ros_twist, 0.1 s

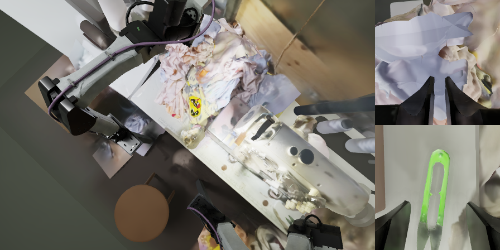R 202 -587 36, -2 -76 -65, -100 2 0, 56. L 474 238 260, 87 -8 -49, -9 -100 0, 11. Camera 150 7 806, 11 8 -99, 65 -76 1

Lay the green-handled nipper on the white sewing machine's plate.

right_twist: {linear: {x: -0.003, y: 0.004, z: -0.031}, angular: {x: 0.00, y: 0.00, z: 0.00}}
right_gripper: {position: 0.055}
left_twist: {linear: {x: 0.000, y: 0.000, z: 0.000}, angular: {x: 0.00, y: 0.00, z: 0.00}}
left_gripper: {position: 0.000}
